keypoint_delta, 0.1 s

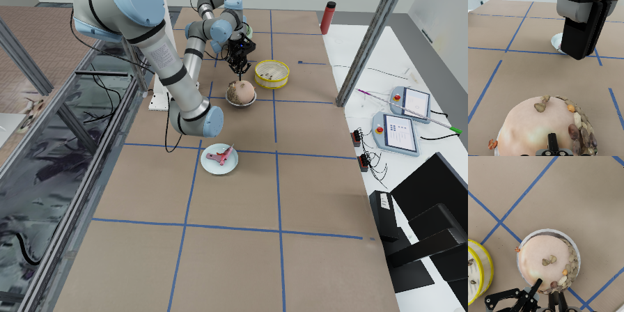R 18 741 1086, 6 99 10, -76 11 -64, 9. L 34 848 1135, 1 71 -71, -100 0 -2, 0. Camera 995, 0 82 58, 100 0 0

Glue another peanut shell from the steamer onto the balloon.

R500505500492502493507500505 L500500500
